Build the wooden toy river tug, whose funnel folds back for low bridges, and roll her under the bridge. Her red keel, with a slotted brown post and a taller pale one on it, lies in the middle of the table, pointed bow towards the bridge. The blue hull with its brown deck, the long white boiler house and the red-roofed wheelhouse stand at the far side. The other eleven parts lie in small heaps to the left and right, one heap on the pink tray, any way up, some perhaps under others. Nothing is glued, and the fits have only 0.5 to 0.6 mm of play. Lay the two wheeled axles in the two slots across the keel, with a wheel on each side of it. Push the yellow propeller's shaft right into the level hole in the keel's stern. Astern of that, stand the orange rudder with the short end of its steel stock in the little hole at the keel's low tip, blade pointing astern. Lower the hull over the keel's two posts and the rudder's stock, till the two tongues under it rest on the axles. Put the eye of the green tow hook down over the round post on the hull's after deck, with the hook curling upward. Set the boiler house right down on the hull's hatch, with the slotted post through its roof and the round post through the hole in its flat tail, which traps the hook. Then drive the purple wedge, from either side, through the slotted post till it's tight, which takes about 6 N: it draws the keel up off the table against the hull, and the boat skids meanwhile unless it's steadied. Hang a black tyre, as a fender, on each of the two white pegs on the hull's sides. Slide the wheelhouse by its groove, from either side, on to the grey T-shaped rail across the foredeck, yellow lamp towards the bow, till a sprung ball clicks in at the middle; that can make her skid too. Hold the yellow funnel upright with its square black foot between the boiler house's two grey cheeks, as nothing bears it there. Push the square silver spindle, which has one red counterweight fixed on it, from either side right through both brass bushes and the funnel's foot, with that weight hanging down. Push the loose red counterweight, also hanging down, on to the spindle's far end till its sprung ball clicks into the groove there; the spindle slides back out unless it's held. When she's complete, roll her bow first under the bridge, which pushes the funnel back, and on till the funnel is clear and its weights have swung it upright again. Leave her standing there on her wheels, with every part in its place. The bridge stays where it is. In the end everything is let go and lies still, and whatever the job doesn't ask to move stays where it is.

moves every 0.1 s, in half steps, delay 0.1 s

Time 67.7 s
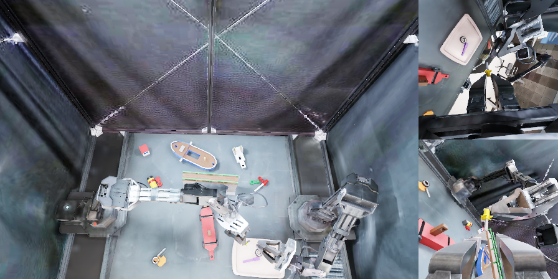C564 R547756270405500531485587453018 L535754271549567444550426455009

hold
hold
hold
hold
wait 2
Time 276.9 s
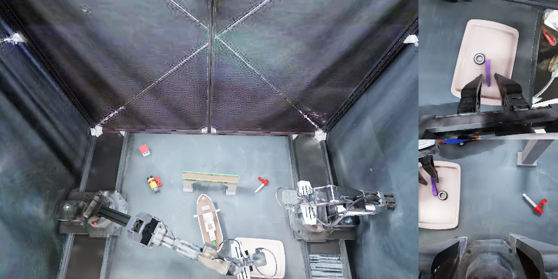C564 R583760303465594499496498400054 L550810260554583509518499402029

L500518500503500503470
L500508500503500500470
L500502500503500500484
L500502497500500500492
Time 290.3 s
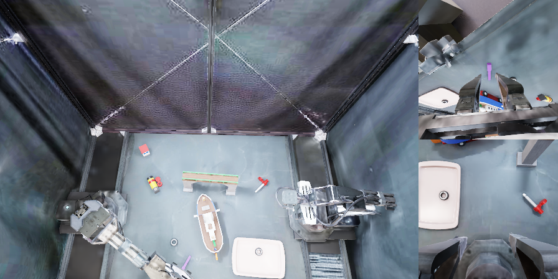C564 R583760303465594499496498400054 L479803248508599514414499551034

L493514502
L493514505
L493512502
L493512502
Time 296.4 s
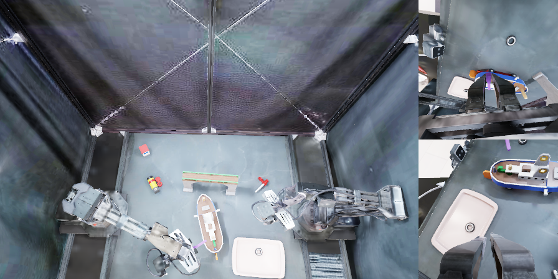C564 R555764289456582464543484411004 L489788268515599506450502587012

R424502498491494524500 L491518546502520510490
R421508506491496524500 L489524545502522510490
R418512509493496525500 L488526547502524510490
R423520515495500522500 L488528547501522511490
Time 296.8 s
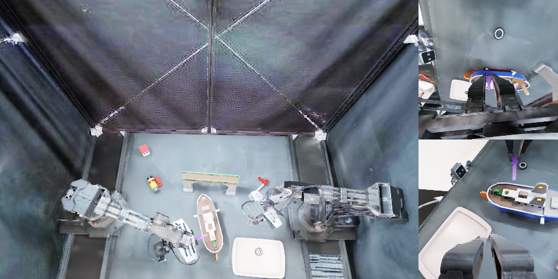C564 R543766289449575458550486415003 L489789275513599505462500592012

R428528519498502519500 L488530547500520513490
R431532522499504517500 L485534547501520514490
R439540525500506513500 L486530533501512511490
R444544524500506510500 L486524514501504508490
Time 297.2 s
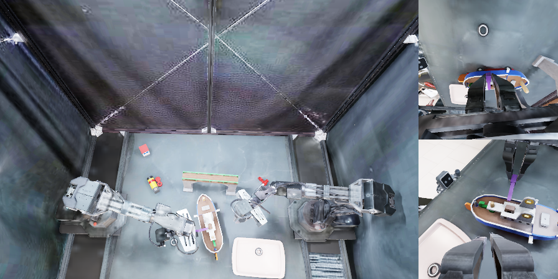C564 R529775293442569457553492416003 L489791284510599504476498597012

R447546524501506508500 L486524501501502508490
R454546525503506505500 L487522497502502507490
R462536521505506504500 L488520498501502506490
R468524518503506505500 L487522497501500506490
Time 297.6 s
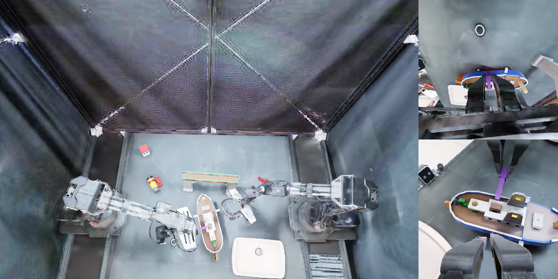C564 R522786297440569460551495414003 L488791286510599504477498597012

R472516513503504505500 L491518498
R475508508503502505500 L494514498
R483496505501502506500 L496510499
R489484501499500507500 L497506497
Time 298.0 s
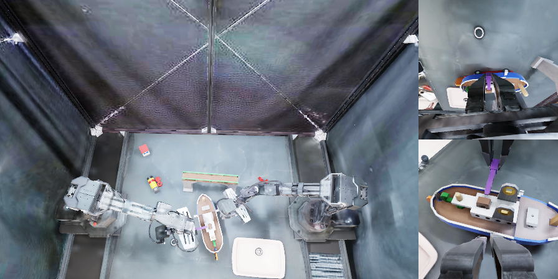C564 R518793300439571463549497413003 L487793286508600504477497597012

R485486496499500507500
R482490493
R479490494
R480488489
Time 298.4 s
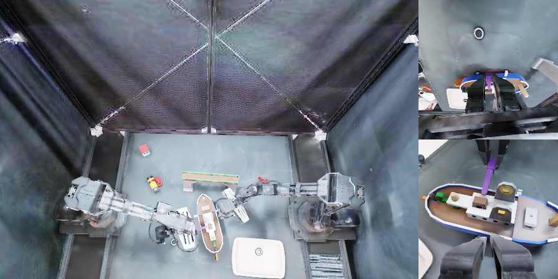C564 R517794300439570464548497412003 L487794286508600505477497597012

R482488488
R480488486
R482484488
R485482490
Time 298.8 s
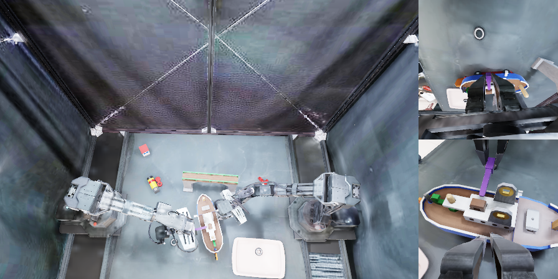C564 R515796299439570464548497412003 L487794286508600504477497597012

R489480491
R492478491
R492476491
R492478491
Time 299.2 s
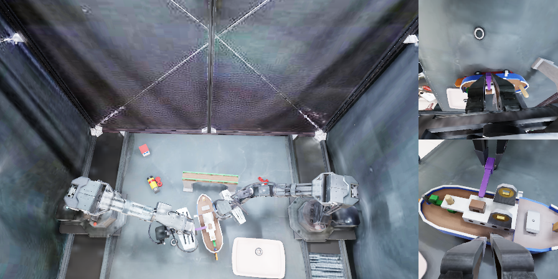C564 R514796299439570464548497412003 L487794286508600504477497597012

R492476494
R494478495
R497484495
R498490496
R500496497
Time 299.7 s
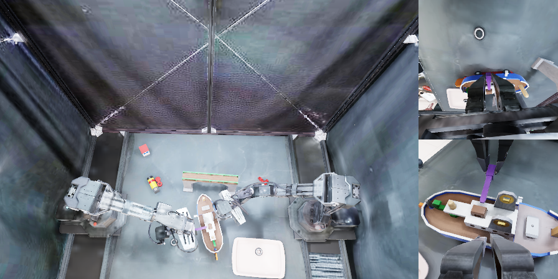C564 R513794298437569463549498413003 L487794286508600504477497597012

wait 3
R497502500 L502502501
R496504499 L504506501
R494506498 L504510501
R491510498 L504512501
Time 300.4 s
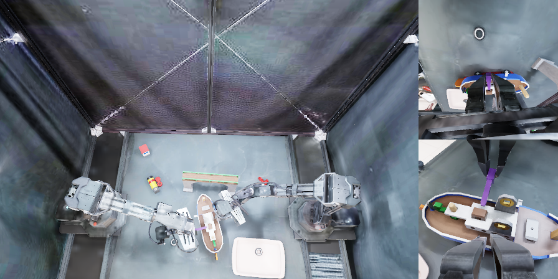C564 R513793298437568463549498413003 L487794285507600505477497597012

R496512499 L504506501
R500512500 L502504501
R500508500 L503504503
R500510500 L507504503
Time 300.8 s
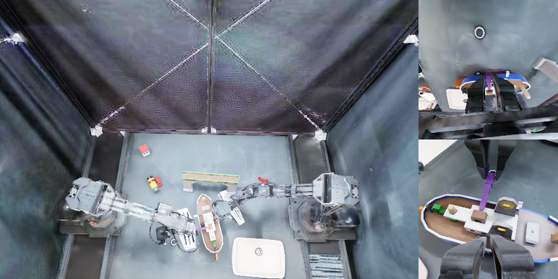C564 R512794298436568463549498413003 L488795285508600504477498597012

R500510500 L509504505
R502510501 L512502504
R502506501 L508502506
L506502505
L503502505
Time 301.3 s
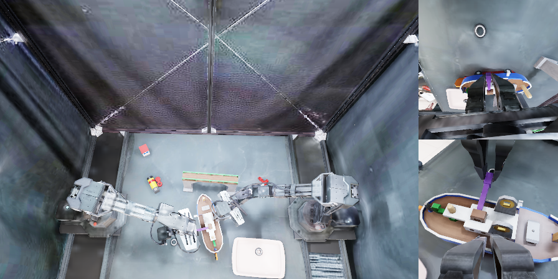C564 R512794298437568463549498413003 L489795285508600504477497597012

L505502504
L503502505
L503502505
L502500504
L502500504
L503502505
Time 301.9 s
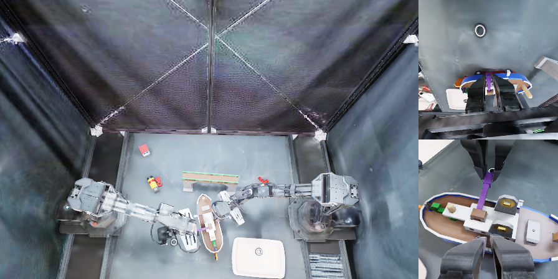C564 R512795298437568463549498413003 L489795285508600504477497597012

L505500504501500498490
L506500505501500496490
L508500506502500494490
L511502506
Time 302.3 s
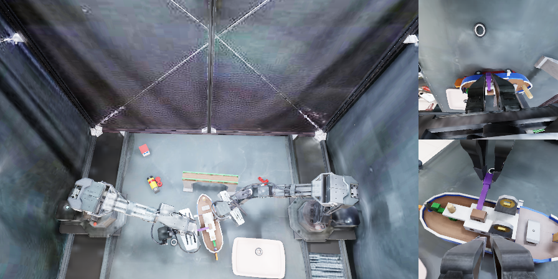C564 R512795298437568463549498413003 L489796285508600505478497597012

L513500506
L509500508
L508500506
L508498506
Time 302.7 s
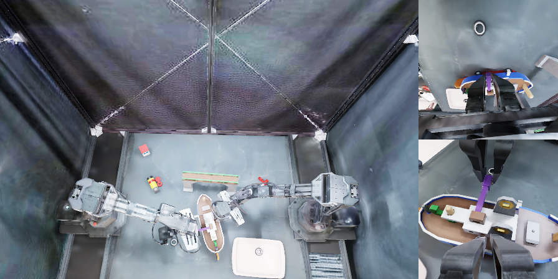C564 R512795298437568463549498413003 L490796285509600505478497597012

L508498506
L508498506
L508498506
L508498506
L506498505
L508498506
L508498506
L505498507
L506496505
L506498505
L506496505
L506498505
L505498507
L505498507
L505498504
L505498504
L506496505
L506496505
L503496505498498499490
L502496504499498502490
L500494503497496503490
L499494502498496506490
L493496502498494506490
L493494502498494506490
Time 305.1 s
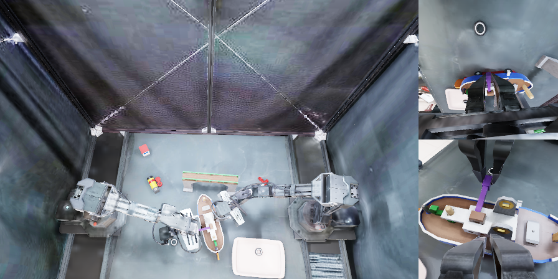C564 R512795298437568463549498413003 L490796285507600505477497597012

L494496501496496505490
L494496498
L494496495
L494496495
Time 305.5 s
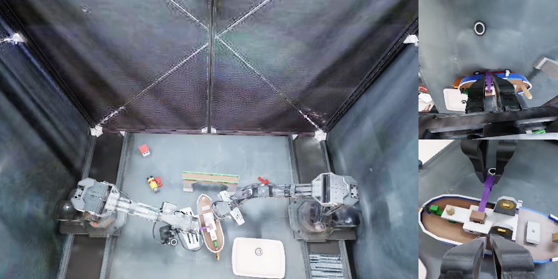C564 R512795298437568463549498413003 L490796286505600504475497597012

L498496496
L501498498
L504498498
L506498499
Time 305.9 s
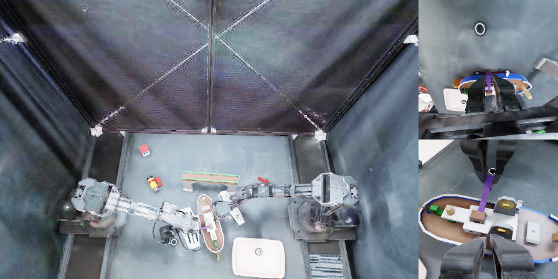C564 R512795298437568463549498413003 L490796286504600503475498597012

L504498498
L503498497
L500500497
hold
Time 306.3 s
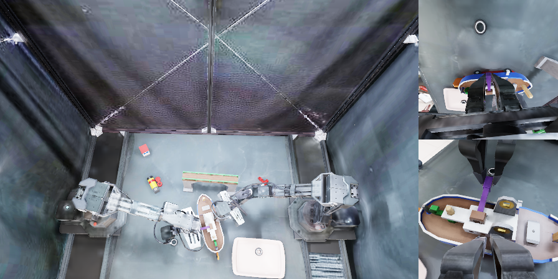C564 R512795298437568463549498413003 L491796286504600503475498597012

L498502499
hold
L497502500
L497500503
L499500502
L500496500
hold
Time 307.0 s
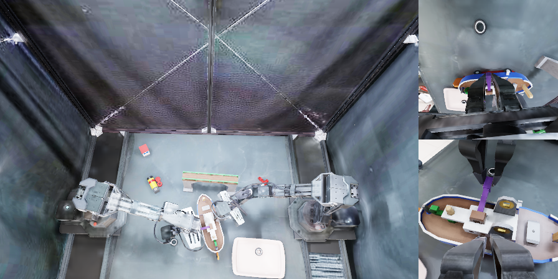C564 R512795298437568463549498413003 L491796286504600503475498597012

L501498498
L503498497
L503500497
hold
L501498498
L503500500
L509500502
L507498501
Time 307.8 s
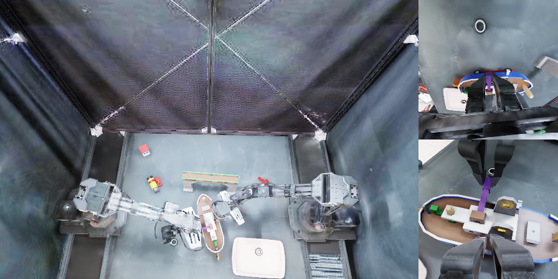C564 R512795298437568463549498413003 L492796286504600503475498597012

hold
hold
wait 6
L506500502
L512502504
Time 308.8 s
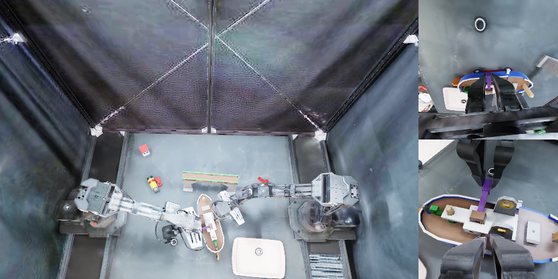C564 R512795298437568463549498413003 L492796286504600503475498597012

L517502504
L519502505501500498490
R497500497 L521502506
R493500499 L521502506
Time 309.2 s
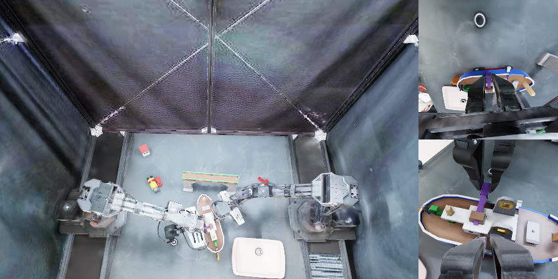C564 R512795298437568463549498413003 L495796287504600503475498597012

R494500501 L518502507
R493500499 L519504508
R496500499 L524502509
R494498501 L524504509
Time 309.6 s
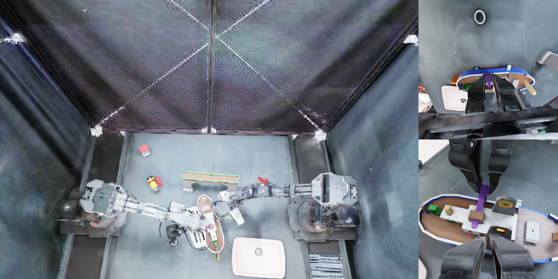C564 R512795298437569463549498413003 L496796287503600504475497597012

R496498499 L525504510
R494498501 L528504510501500493490
R494498501 L528504510501500493490
R494498501 L522504510501500493490
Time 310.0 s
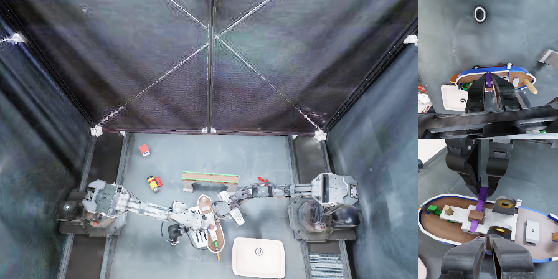C564 R512795297438569463549498413003 L497796287502600503475497597012

R493498499 L522504510501500493490
R494498501 L521504512501500493490
R493496499 L521504512501500493490
R493496499 L521504512501500493490
R493496499 L520504511501498493490
R493496499 L521504509501500493490
R493496499 L520504511501498493490
R493496499 L520504511501498493490
R493496499 L520504511501498493490
R493496499 L520504511501498493490
R493496499 L520504511501498493490
R493496499 L520504511501498493490
R494496498 L524504512502498494490
R494496495 L528504513501498493490
R494496495 L527504514501498493490
R494496498500500500505 L526504513501500493490
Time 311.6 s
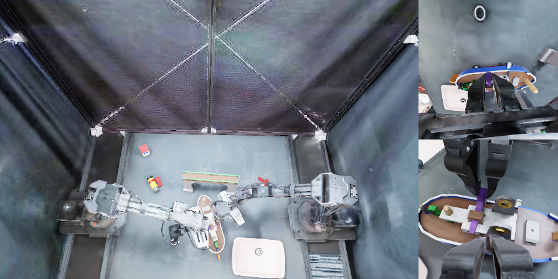C564 R512795297438569463549497413002 L498796287502600504476497597012

R494496498500500500505 L526504513501500493490
R494496495 L526504513501500493490
R493496497 L524504514501500493490
R493496497 L524504514502500491490
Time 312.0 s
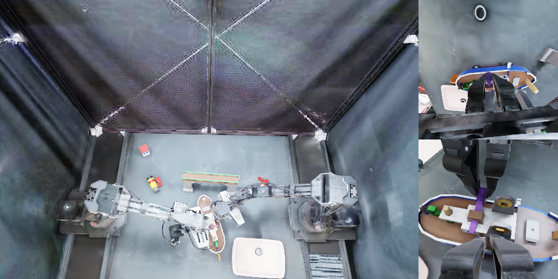C564 R512795297438569463549497413003 L498796287502600503475497597012

R493496497 L524504514502500491490
R493496497 L523504513501500493490
R493496497 L526504513502500491490
R493496497 L524504514502500491490
R493496497 L523504513502500491490
R493496497 L523504513502500491490
R493496497 L524504514502500491490
R493496497 L520502511502500491490
R493496497 L514502509502500491490
R497498497 L509502505501500493490
R500500500 L504502501501500493490
L505500504501500493515
L506500502502500494515
L505502504502500494511
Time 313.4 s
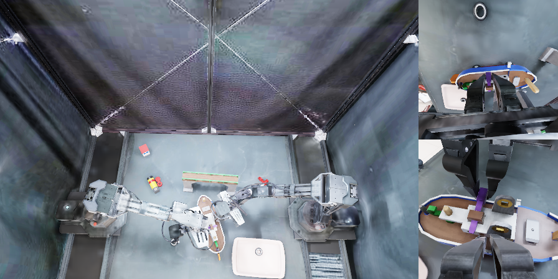C564 R512795297438569463549497413004 L499796287504600503476498597019

L497502500
L496500499
L494500498
L496498499
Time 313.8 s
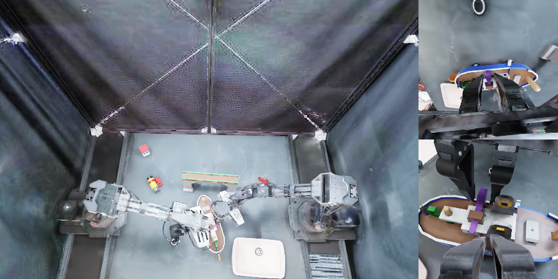C564 R512795297437569463549497413004 L500796288506600504476497597025

R505496504 L497488497
R509488505 L498480496
R515476507 L497468497
R520464511 L500460497
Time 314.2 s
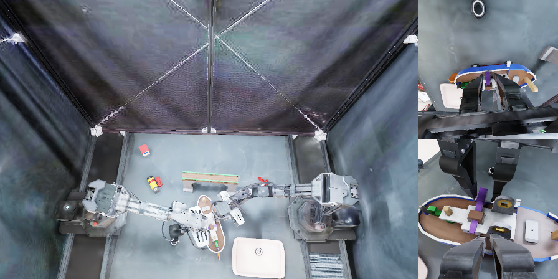C564 R512795298438569463549498413004 L499796288505600505476497597025

R526460513 L503452497
R528458513 L505448497
R521472509 L505462497
R512488504 L507476495
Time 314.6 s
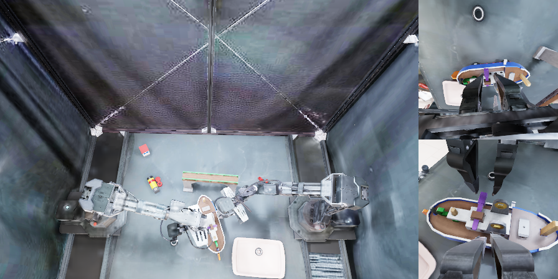C564 R515787300437568463549498413004 L498790288504600505475496597025

R509500502 L507484495
R506502502 L507486495
R506500499 L507488495
R504500501 L507488495
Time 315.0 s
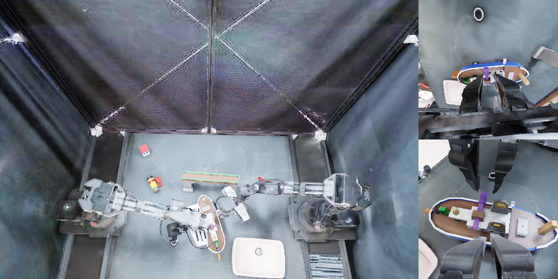C564 R516786300437568463549498413004 L498789288504600505475496597025

L505490497
L503492497
L503498497
hold
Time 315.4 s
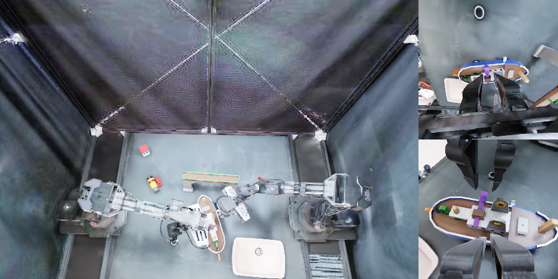C564 R516786300438569463549498413004 L499788288506600505475497597025

hold
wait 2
R521482486499502494500 L498490499498488499500
R544466474497504487500 L497478497498476499500
R541466471498500490500 L496478499498478499500
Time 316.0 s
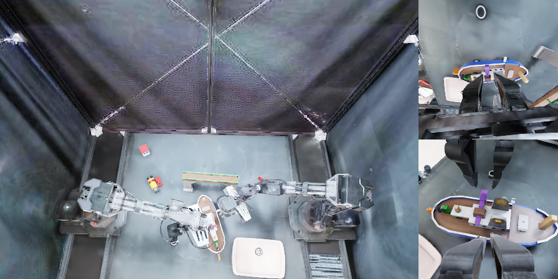C564 R519784300438570464546495412004 L499787288506600504471498596025

R549470471502500488500 L494476498500478497500
R559468475503506484500 L494476498498474496500
R556470478504506485500 L496478499500474497500
R561472488506510487500 L497478497498472499500
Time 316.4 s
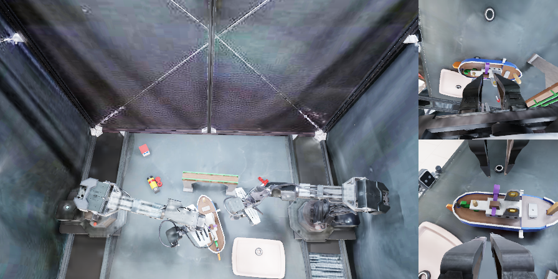C564 R528778296443574465541490409004 L498782287507600504456499590025

R568472496507518485500 L497478497498468499500
R552478499507514488500 L498482499498474499500
R551480507510518490500 L500482497500472497511
R556478517512526492500 L500482497500466497511
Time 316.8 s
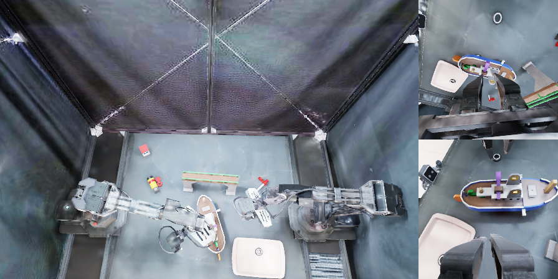C564 R538772296445580474529489405004 L498779287507600505440501580028

R557474525514530496500 L502484494498462499506
R553474530514530499500 L505486494498460499500
R544476535513530500500 L505494494499458502500
R539478534512530502500 L508500493500458503500
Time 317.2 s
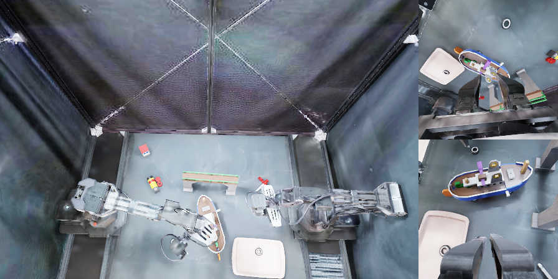C564 R549767301443582490507494400004 L498775286507600505422503562036

R521488522509516502500 L510510490500460503500
R505498507506504499500 L512518492501460506500
R497504500 L514522489501460506500
R494506498 L516526490501460506500
